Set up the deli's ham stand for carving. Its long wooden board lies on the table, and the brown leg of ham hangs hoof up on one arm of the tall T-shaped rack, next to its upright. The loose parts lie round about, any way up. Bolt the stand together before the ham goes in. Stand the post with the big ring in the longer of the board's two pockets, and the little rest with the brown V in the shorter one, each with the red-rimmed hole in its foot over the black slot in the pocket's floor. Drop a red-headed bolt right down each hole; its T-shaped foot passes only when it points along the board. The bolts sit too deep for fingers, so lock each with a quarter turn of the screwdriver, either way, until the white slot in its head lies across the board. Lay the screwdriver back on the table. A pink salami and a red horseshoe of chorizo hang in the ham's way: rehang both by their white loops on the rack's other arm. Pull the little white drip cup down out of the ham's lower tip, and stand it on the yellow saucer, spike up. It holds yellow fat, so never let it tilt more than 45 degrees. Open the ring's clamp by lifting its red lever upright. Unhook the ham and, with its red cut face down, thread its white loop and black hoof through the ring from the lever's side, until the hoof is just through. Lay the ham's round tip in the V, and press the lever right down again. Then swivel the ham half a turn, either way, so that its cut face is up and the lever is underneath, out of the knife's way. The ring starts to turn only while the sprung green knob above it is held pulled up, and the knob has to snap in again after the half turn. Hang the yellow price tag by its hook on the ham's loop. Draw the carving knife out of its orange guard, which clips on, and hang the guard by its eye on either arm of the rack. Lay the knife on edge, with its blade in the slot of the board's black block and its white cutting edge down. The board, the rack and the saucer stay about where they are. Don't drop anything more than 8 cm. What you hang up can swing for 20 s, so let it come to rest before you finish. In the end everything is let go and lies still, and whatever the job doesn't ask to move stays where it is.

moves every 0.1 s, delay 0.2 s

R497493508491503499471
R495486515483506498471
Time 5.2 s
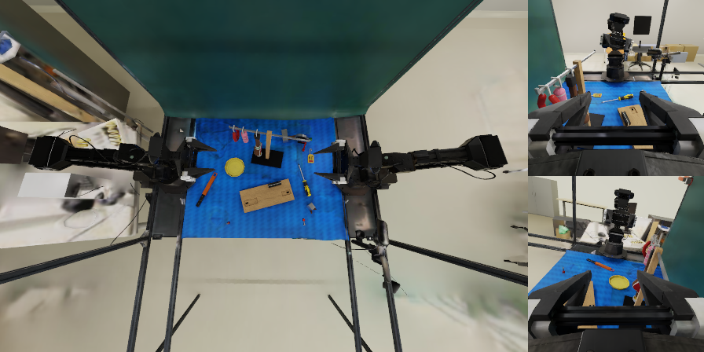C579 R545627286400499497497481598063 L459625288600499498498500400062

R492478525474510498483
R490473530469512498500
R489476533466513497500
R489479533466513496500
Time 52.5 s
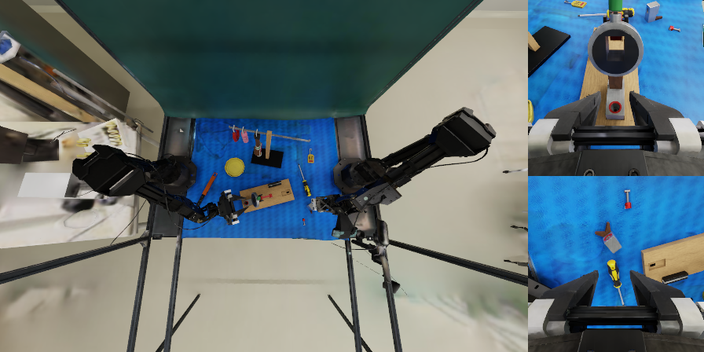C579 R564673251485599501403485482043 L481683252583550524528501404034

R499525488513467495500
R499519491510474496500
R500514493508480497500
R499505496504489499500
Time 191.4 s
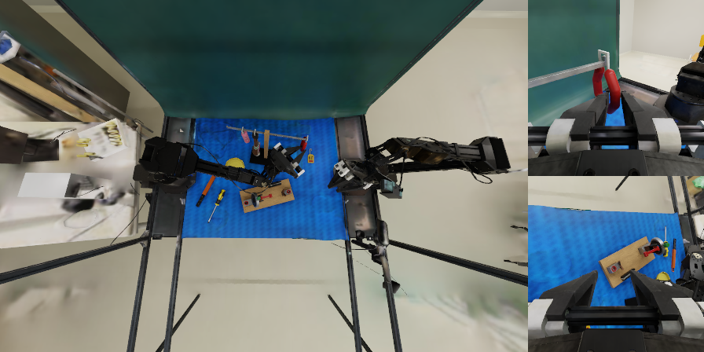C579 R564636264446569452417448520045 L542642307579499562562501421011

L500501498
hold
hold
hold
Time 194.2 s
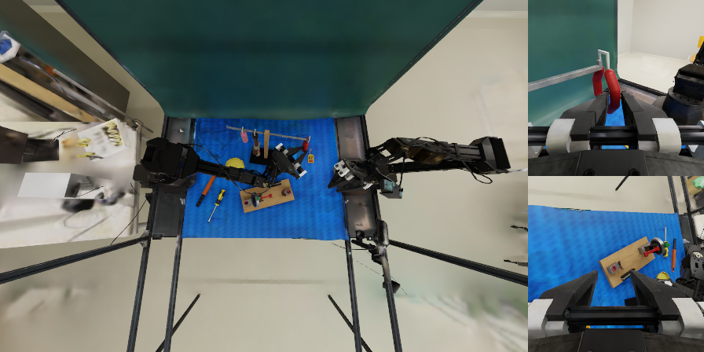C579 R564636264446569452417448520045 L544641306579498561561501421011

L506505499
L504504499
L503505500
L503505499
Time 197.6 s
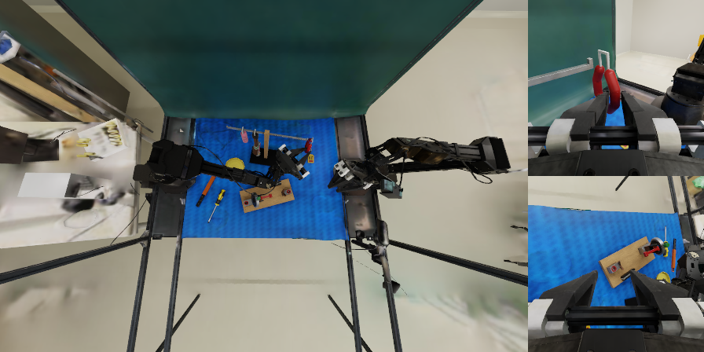C579 R564636264446569452417448520045 L546642305579498561561501421011

L497500501
L497501500
L497500501
L497500500
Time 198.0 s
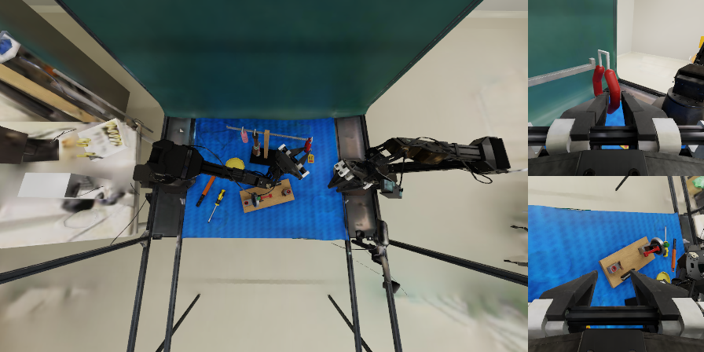C579 R564636264446569452417448520045 L546642305579498562562501421011

L498499501
L498498501
L499498501
L499496500
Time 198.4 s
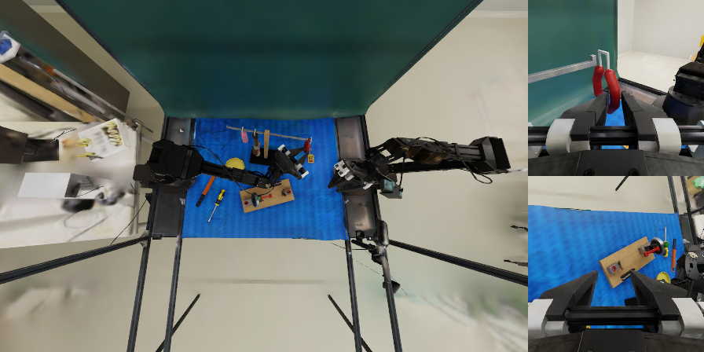C579 R564636264446569452417448520045 L546643305578498562562501422011

L500497500
L500496500
hold
L500498500
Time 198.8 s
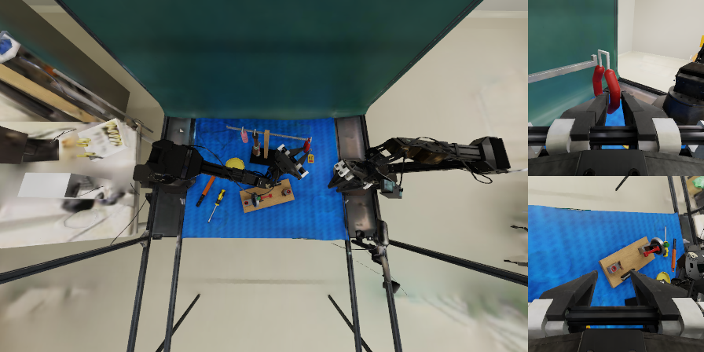C579 R564636264446569452417448520045 L545643306578498562562501422011

L500498500
hold
hold
hold
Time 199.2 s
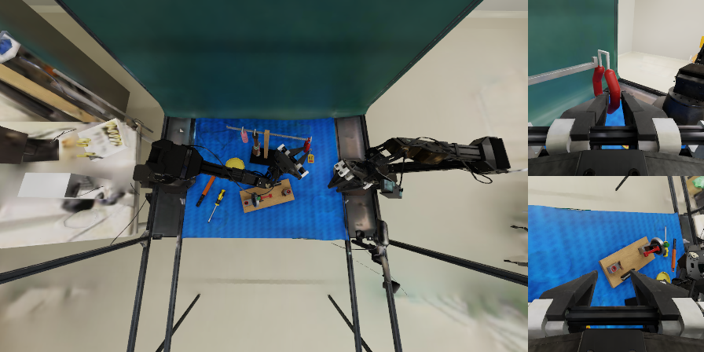C579 R564636264446569452417448520045 L545642306578498562562501422011

L497499501
L494499502500499500490
L495499502
L494500502
L493501501
L492501501
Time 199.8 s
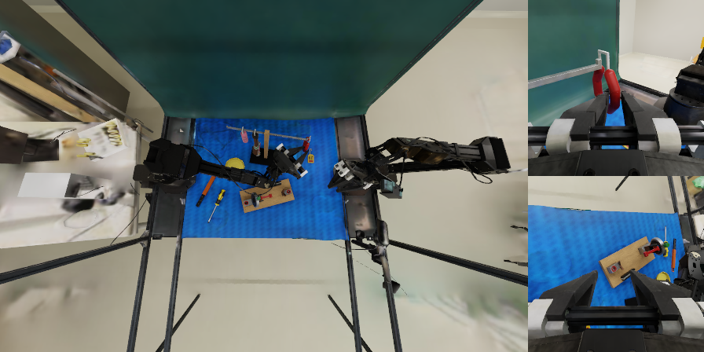C579 R564636264446569452417448520045 L544641306578498563563501422011

L492502501
L495501501
L497501500
L499502500
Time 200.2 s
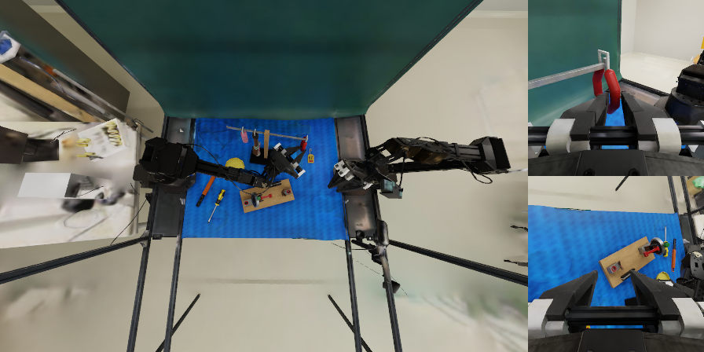C579 R564636264446569452417448520045 L541641306578498563563500422011

L499503500
L500502500
L500502500
hold
hold
L500502500
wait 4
L497502500
L494503499500502500490
L489502500
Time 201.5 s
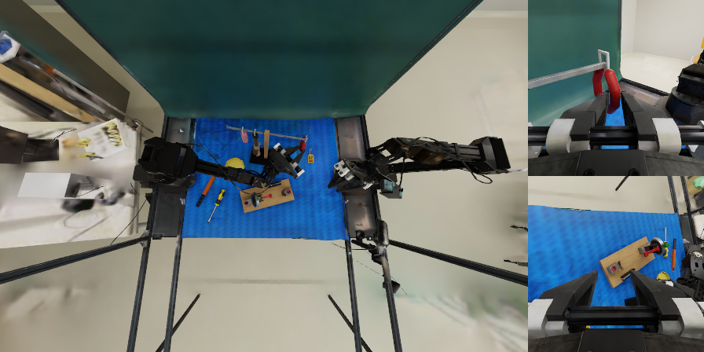C579 R564636264446569452417448520045 L541642307578498563563501422011

L486500502
L481499503
L479498504
L476498505
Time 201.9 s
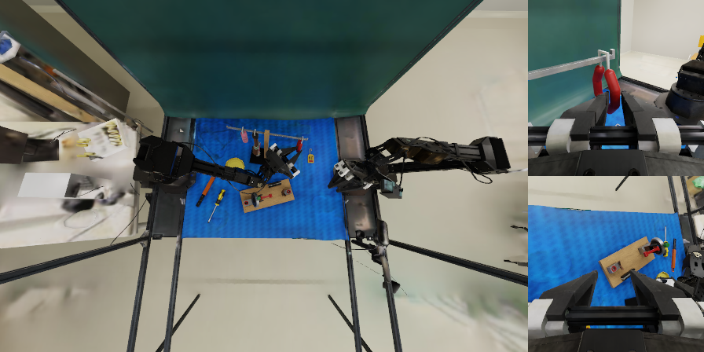C579 R564636264446569452417448520045 L536643306579498561561501421011

L476499505
L476500506
L477500505
L476500506
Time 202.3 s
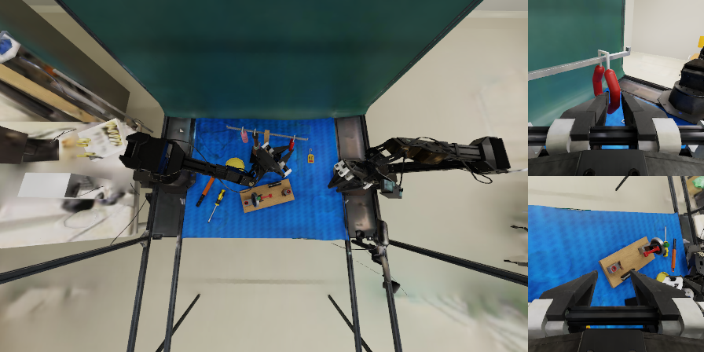C579 R564636264446569452417448520045 L528643308579498561561500421011

L476500507
L476501507
L477502507
L484506506
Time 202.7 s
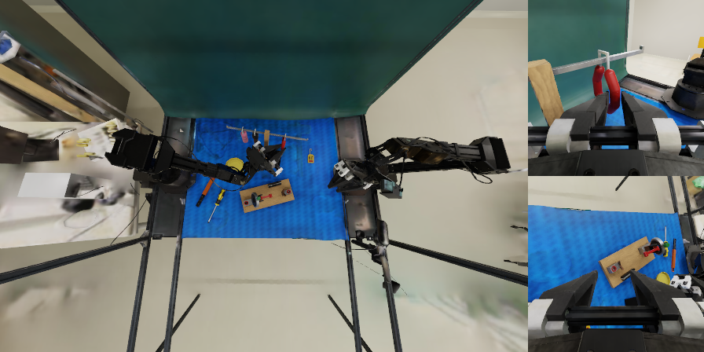C579 R564636264446569452417448520045 L520643309579497561561500421011

L491507505
L496506504
L498505503
L499504503
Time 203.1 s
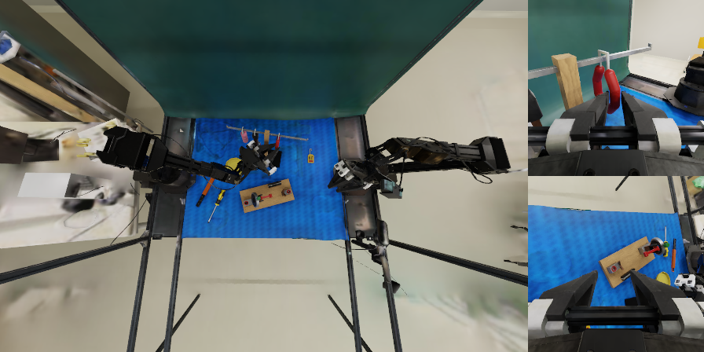C579 R564636264446569452417448520045 L515643310579497561561500421011

L499504503
L500503503501499501519
L500503503501499501519
L500503503500499501515
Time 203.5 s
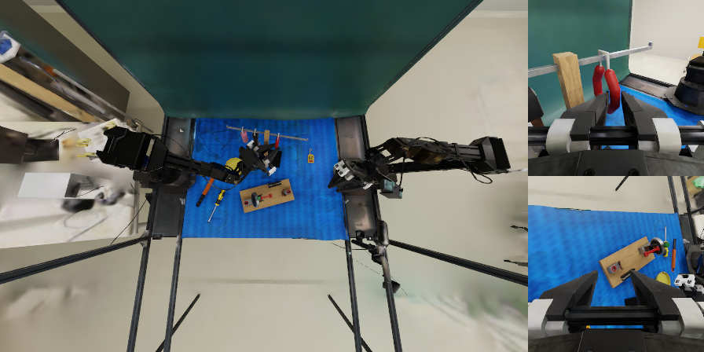C579 R564636264446569452417448520045 L515643310579497561561500421014

L500504503
L500503503
L500503502
L500502501
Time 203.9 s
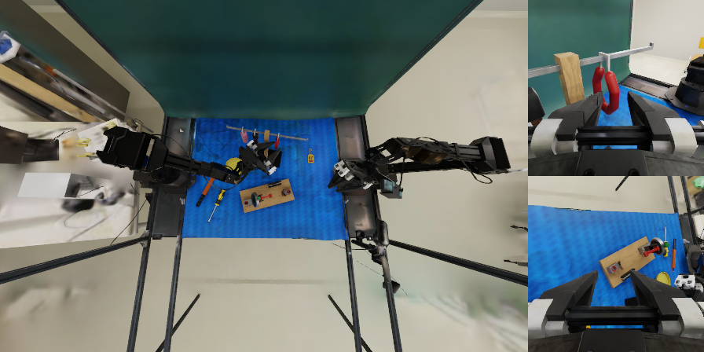C579 R564636264446569452417448520045 L515644310579497561561500421029

L495503495
L489503491
L485502486
L485498482
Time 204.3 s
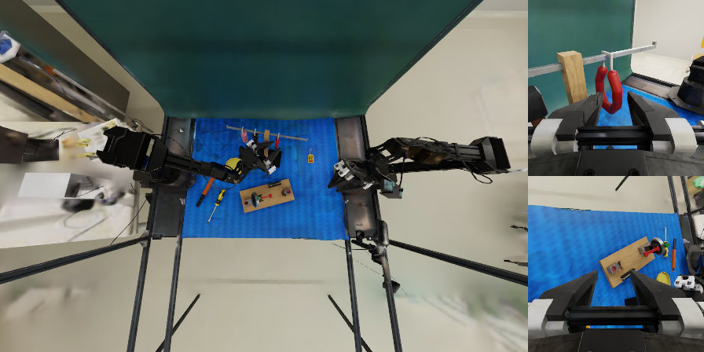C579 R564636264446569452417448520045 L514645311578498563563501422029

L487496484
L489496487
L490497489
L493497491
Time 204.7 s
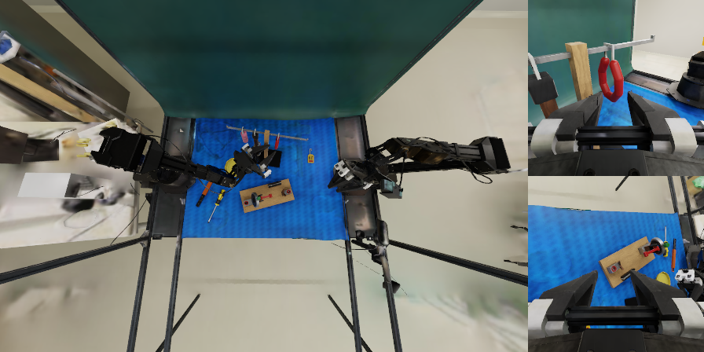C579 R564636264446569452417448520045 L509645307578498562562501422029

L493496491
L493497490
L492497490
L494497491
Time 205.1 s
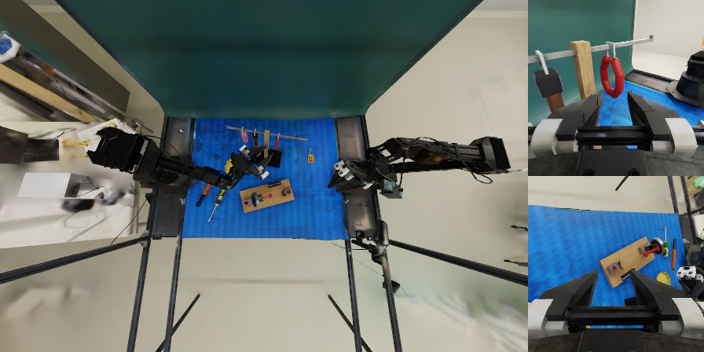C579 R564636264446569452417448520045 L507645305578498563563501422029

L496497493
L498497495
L498497495
L499497496
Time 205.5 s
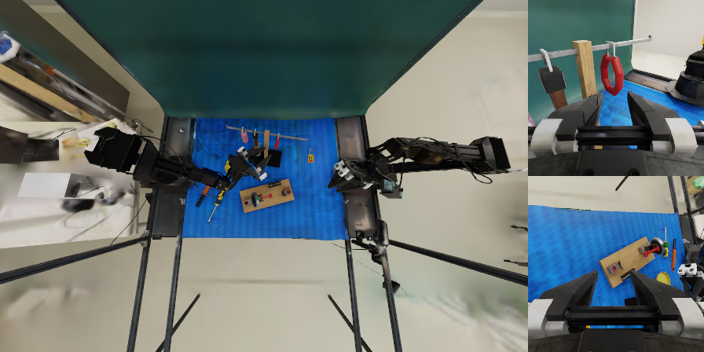C579 R564636264446569452417448520045 L506645304578498563563501422029

L499497495
L500499495
L499499497
hold
hold
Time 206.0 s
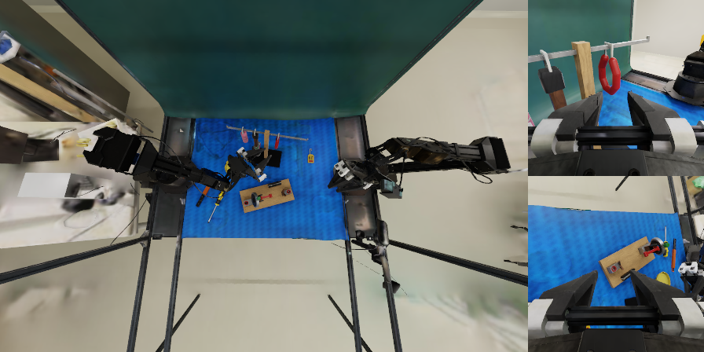C579 R564636264446569452417448520045 L505645303579498562562501421029

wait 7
R501501497 L493502500500498500508
R502500495500498500500 L486504499500496501508
R502501495 L469506502501490502500
R502501497 L455506507501485503500
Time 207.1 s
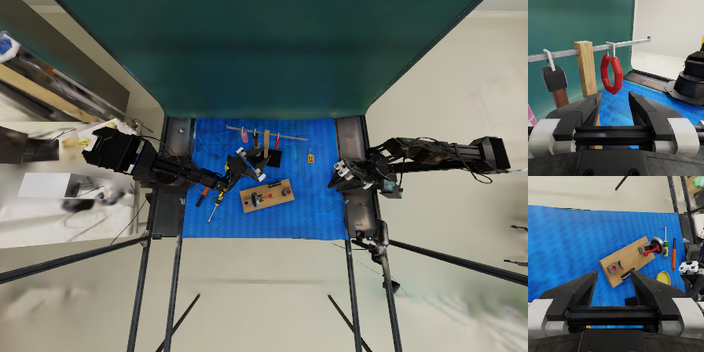C579 R564636264446569452417448520045 L503645303577498564564501423036

R501501498 L446502514500480502500
L442499520499478501500
L451497521499480500500
L461498518499484500500
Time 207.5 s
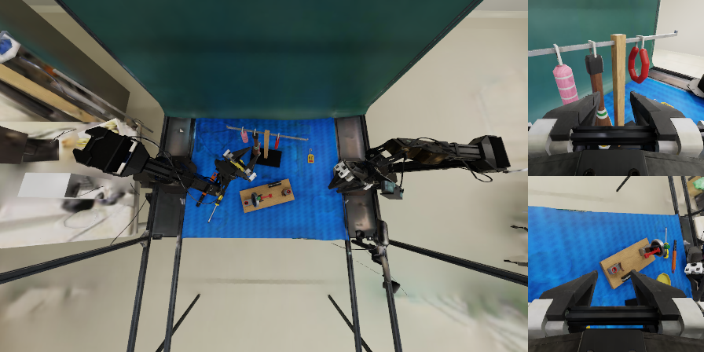C579 R564636263446569452417448519045 L486645307562499578578503438036

L475500513499489501500
L483500509500492501500
L492501504500496501500
L496503501
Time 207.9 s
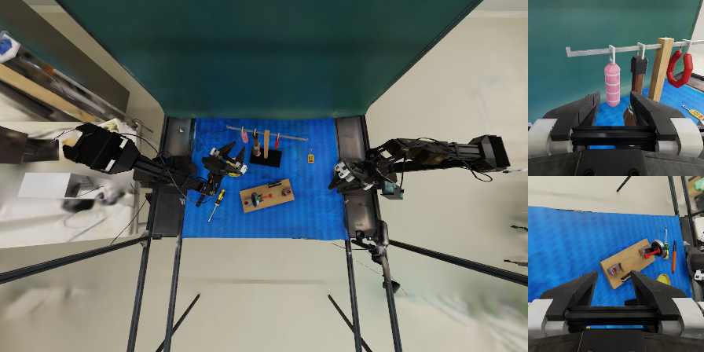C579 R564636263446569451417448518045 L475644312549500587587502451036

L499503500
L500503500
L500503500
L500503500
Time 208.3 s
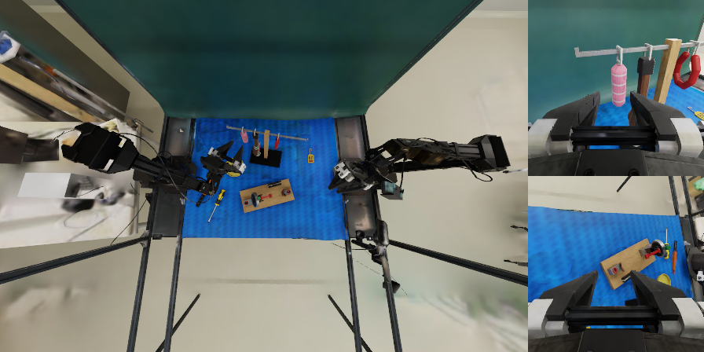C579 R564637263446569451417448518045 L474644312548500588588502452036

L500502500
L500502500
L501502500
L501502500
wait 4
L507500506
L513500511500500499500
L513499513
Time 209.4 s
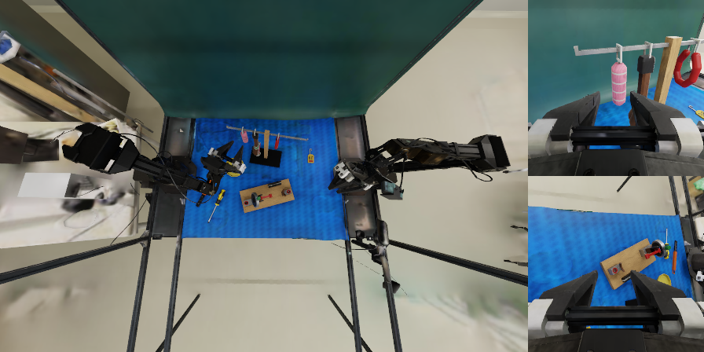C579 R564637263446569451417448518045 L475645312548500588587503452036

L511498515
L509497513
L508497512499499497500
L507497511499499497500
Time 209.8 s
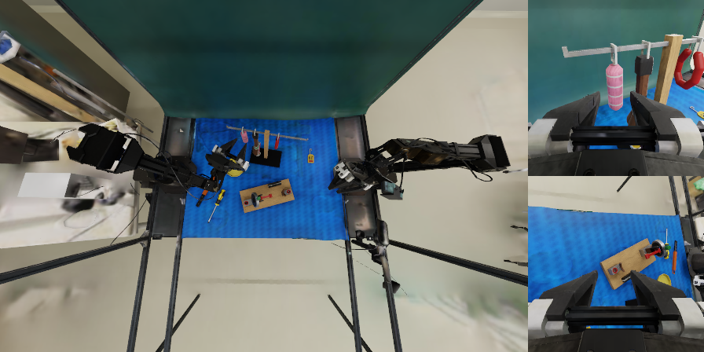C579 R564637263446569451417448518045 L478645316548500588587504452036

L507496510
L507496509
L506496509
L505497509
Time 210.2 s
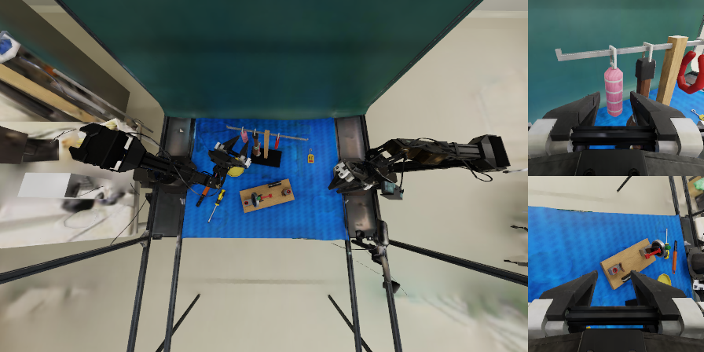C579 R564637263446569451417448518045 L480645319548500588587503452036

L504496507
L503496505
L502496503
L502496503
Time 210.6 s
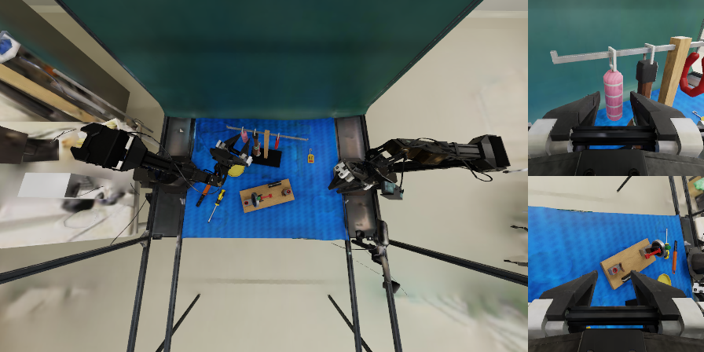C579 R564637263446569451417448518045 L481645321548500588587503452036

L502496503
L501497503
L500498501
hold
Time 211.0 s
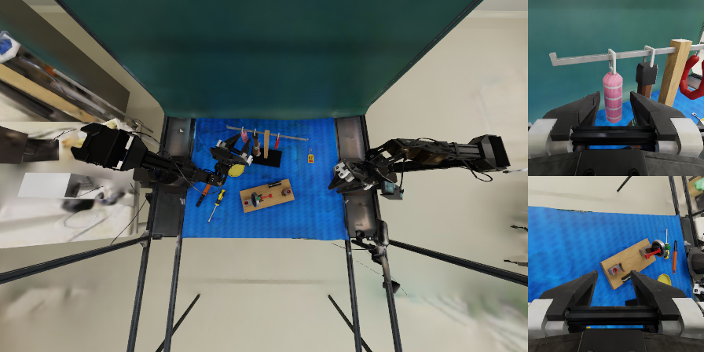C579 R564637263446569451417448518045 L481645321548500588588502452036

L500499500500500500473
L500499500500500500473
L500500500500500500484
L500499500500500500488
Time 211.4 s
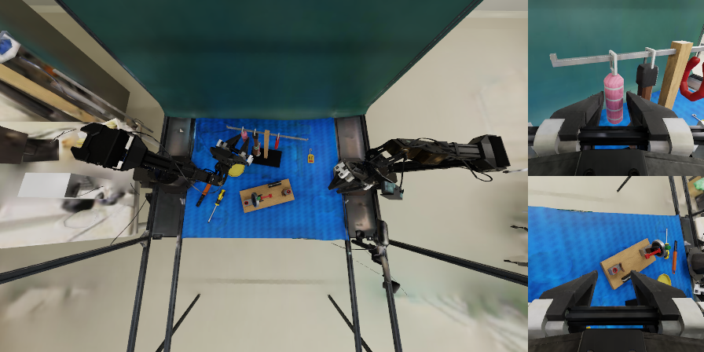C579 R564637263446569451417448518045 L481645321548500588588502452023

L500499500500500500488
L500500500500500500488
hold
hold
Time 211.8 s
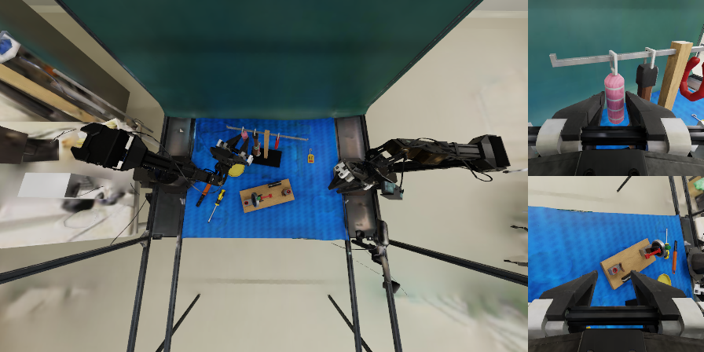C579 R564637263446569451417448518045 L481645321548500588588501452023

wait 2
L497497500501500502490
L494494500502501504490
L485495502
L480498503
L482500503
L483501502
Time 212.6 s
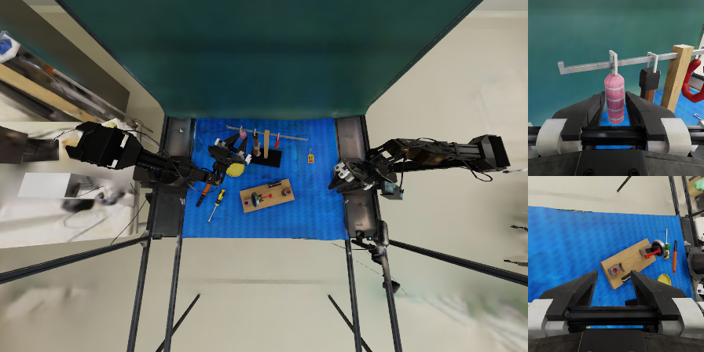C579 R564637263446569451417448518045 L478643322548500588588504452023

L485502501
L487502501
L489502500
L489502500
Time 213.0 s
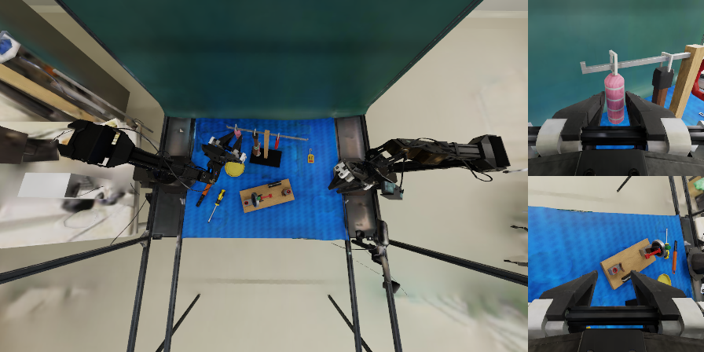C579 R564637263446569451417448518045 L474642323548500588588504452023

L489502500
L489502500
L491502499
L494502499
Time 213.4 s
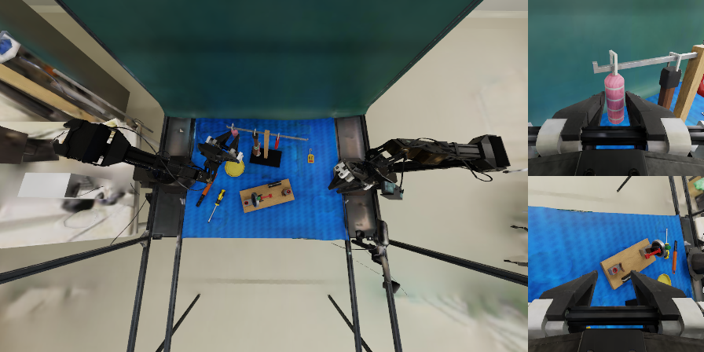C579 R564637263446569451417448518045 L471642324548500588588504452023

L496503498
L497503498
L497503498
L497503498
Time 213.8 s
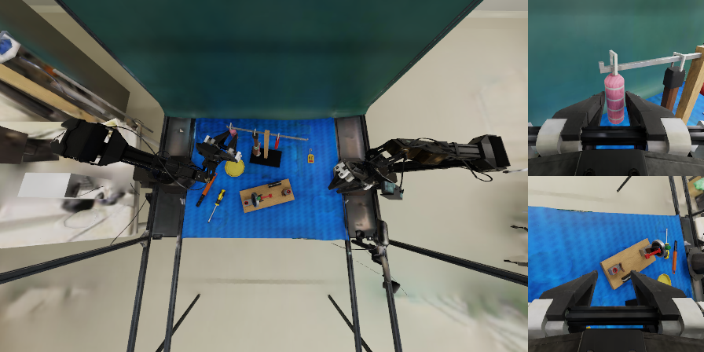C579 R564637263446569451417448518045 L470642324548500588588504452023

L498503498
L499501498
hold
hold
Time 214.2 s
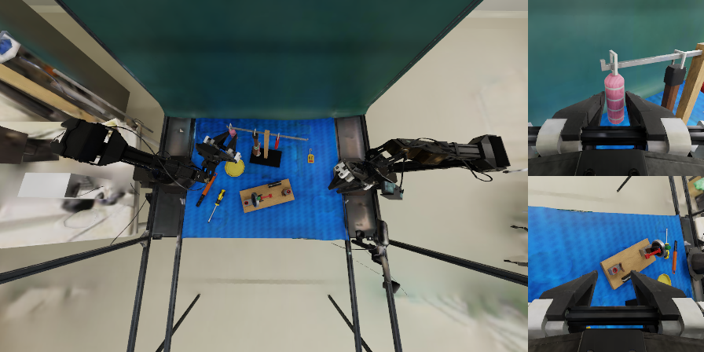C579 R564637263446569451417448518045 L469642323548500588588505452023

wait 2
L501499500
L501498500500501499490
L501498500
hold
L497500501
L493500501
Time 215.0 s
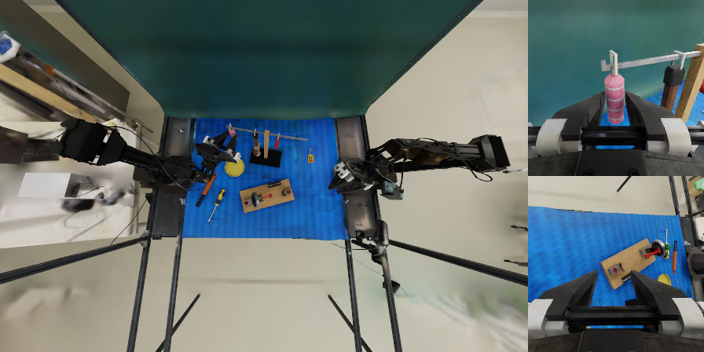C579 R564637263446569451417448518045 L469642323549499587587505451023

L490500502
L490500502
L487500502
L485500502
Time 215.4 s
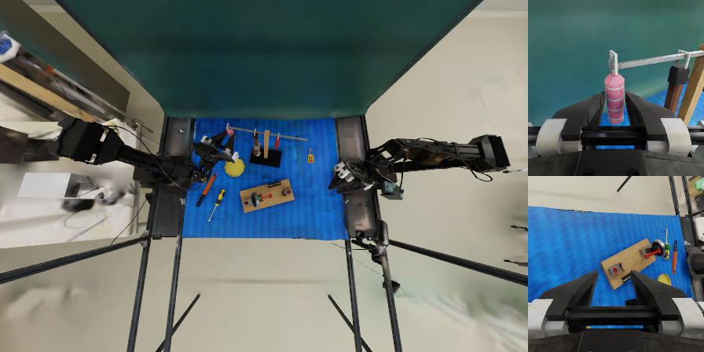C579 R564637263446569451417448518045 L466642324549500587587504451023

L484504490501500505490
L484508479503499509490
L513501468502501507490
L540494465500503503490
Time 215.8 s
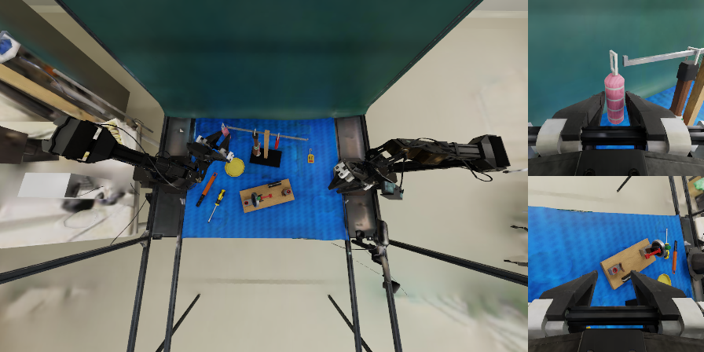C579 R564637263446569451417448518045 L461643321548501587587509452023

L560490467499503500490
L568491469498502500490
L571494470498502500490
L572496471498503499490
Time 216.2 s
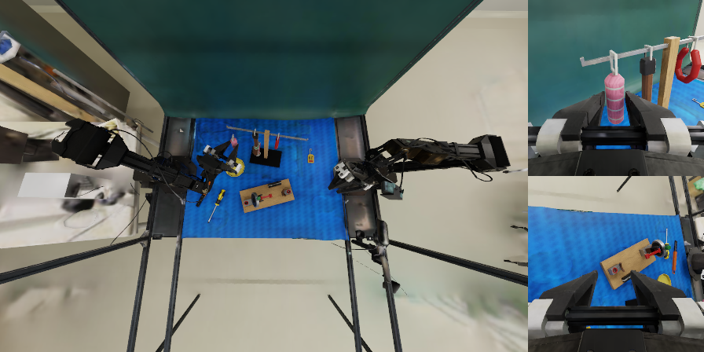C579 R564637263446569451417448518045 L477641310551502586585512449023

L572498473498503499490
L573499475
L574501482
L575503489
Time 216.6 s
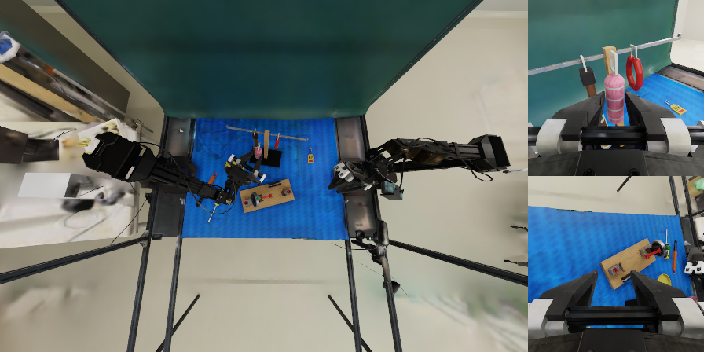C579 R564637263446569451417448518045 L502641299555504584583512445023

L574506502499498497490
L574508513499497497490
L569506526500496495490
L564502535500495494490
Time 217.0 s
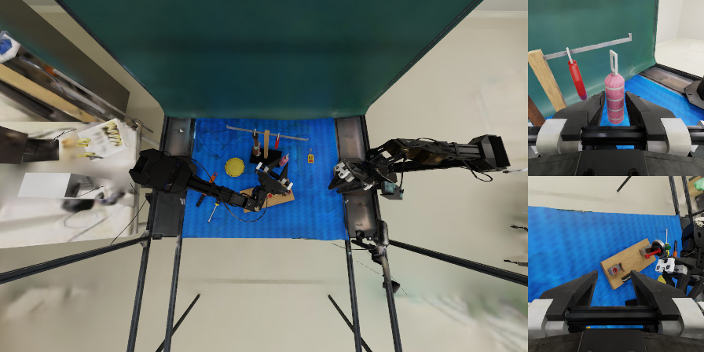C579 R564637263446569451417448518045 L528646296554505584583512446023

L544488535500496493490
L526477531499497493490
L514472522500498493490
L509474515500498494490
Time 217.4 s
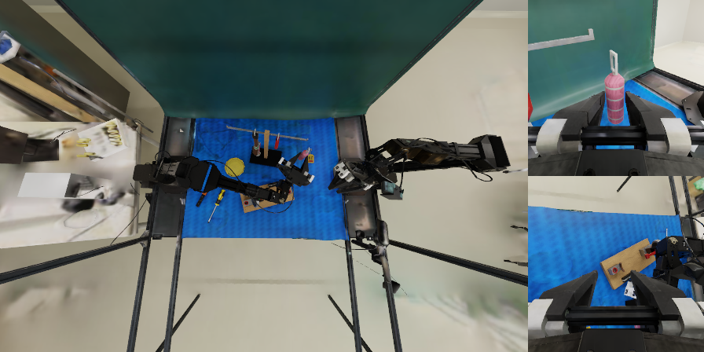C579 R564637263446569451417448518045 L545648305551503586586509449023

L505480510500499495490
L503483507500500496490
L501485507500500497490
L501485506500500497490
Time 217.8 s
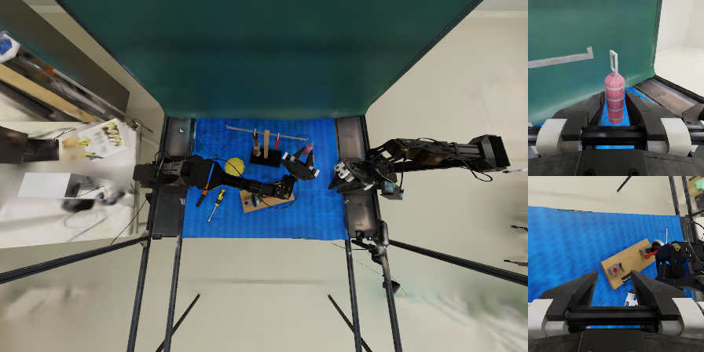C579 R564637263446569451417448518045 L547646308550501587587507450023

L501486506500499497490
L501485506500499497490
L500486506500499497490
L500491504
L500492502
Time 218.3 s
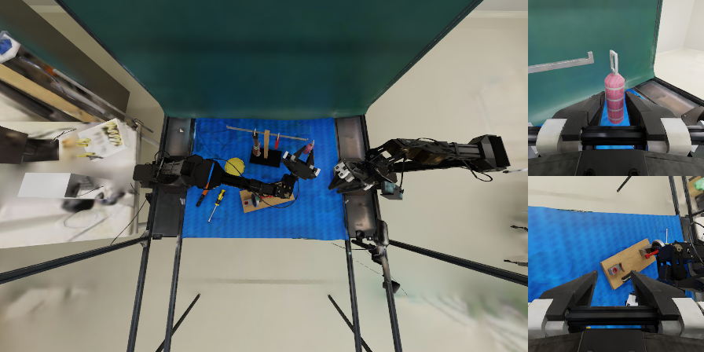C579 R564637263446569451417448518045 L547644309549501587587506451023

L500492500
L500493499
L499495499
L499496499
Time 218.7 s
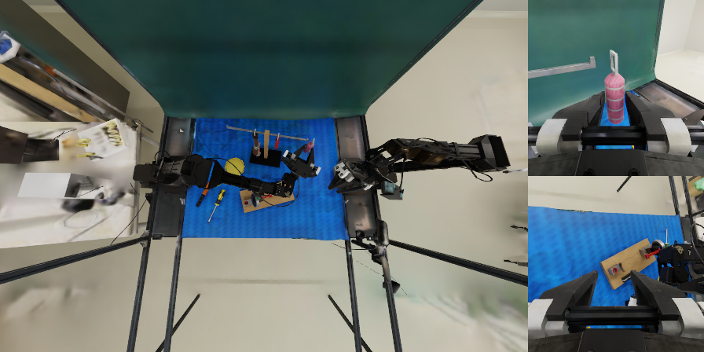C579 R564637263446569451417448518045 L547643309549500587587505451022

L500497499
hold
hold
hold
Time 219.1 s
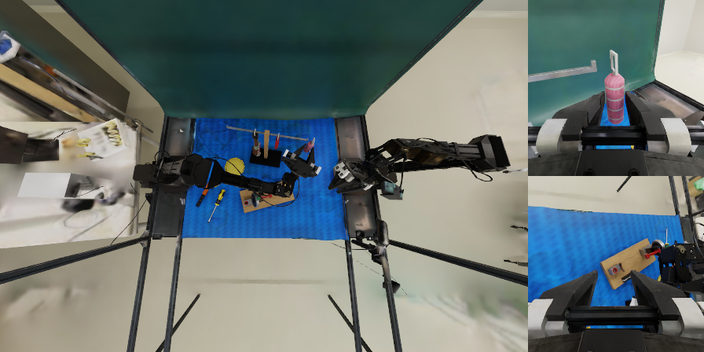C579 R564637263446569451417448518045 L547642309549500587587504451022

L497500500
L495501503
L493502503500501500490
L493506504
L495506503
L497506504
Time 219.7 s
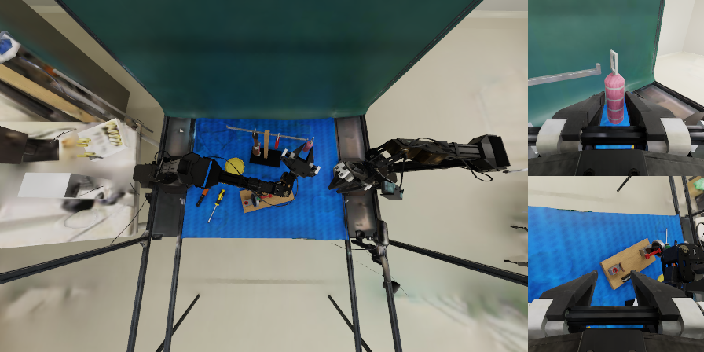C579 R564637263446569451417448518045 L546641310550500587587503450022

L498505503
L498506503
L498505503
L499505503
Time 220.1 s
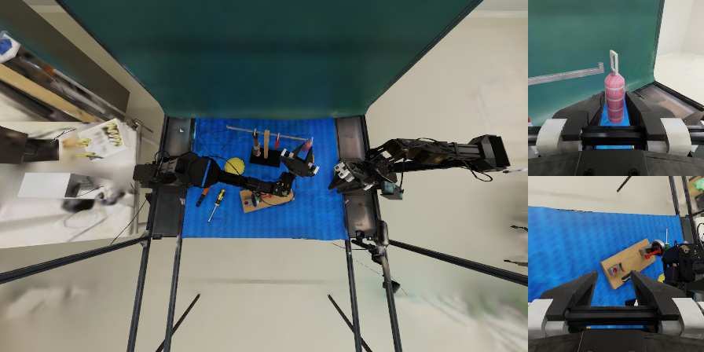C579 R564637263446569451417448518045 L545641310550500586586504450022

L499503503
L499503502
L500502501
hold
